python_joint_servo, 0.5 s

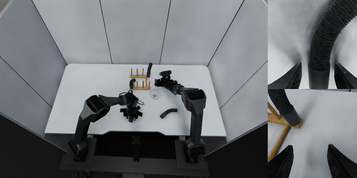R joints 10 127 -68 -43 -20 39, 516 -165 58, 72 40 -57, 36 -91 -20, 46. L joints -46 122 -73 -3 51 -33, 232 33 16, -11 3 -99, -21 -98 0, 46. Camera -196 -11 1059, 53 3 -85, 2 -100 -2
right.servo_j([0.174, 2.222, -1.192, -0.753, -0.357, 0.687])
right.gripper.move(0.046)
left.servo_j([-0.808, 2.135, -1.271, -0.057, 0.897, -0.573])
left.gripper.move(0.046)

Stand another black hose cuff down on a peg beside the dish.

right.servo_j([0.285, 2.030, -1.152, -0.034, 0.336, 0.478])
